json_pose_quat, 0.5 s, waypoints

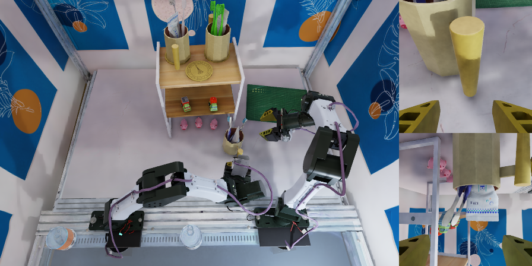R 312 -256 175, 15 83 -54, -98 19 1, 62. L 198 -159 54, 87 -16 -47, -19 -98 -1, 44. Camera -164 -7 960, 50 0 -87, -2 -100 -1
{"right": {"position": [0.312, -0.256, 0.175], "rotation": [0.366, -0.559, 0.678, 0.307], "gripper": 0.062}, "left": {"position": [0.198, -0.159, 0.054], "rotation": [0.045, 0.854, -0.084, 0.511], "gripper": 0.044}}

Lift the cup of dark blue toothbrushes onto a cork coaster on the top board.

{"right": {"rotation": [0.368, -0.560, 0.676, 0.308], "gripper": 0.061}, "left": {"position": [0.241, -0.169, 0.044], "rotation": [0.044, 0.855, -0.075, 0.512], "gripper": 0.045}}
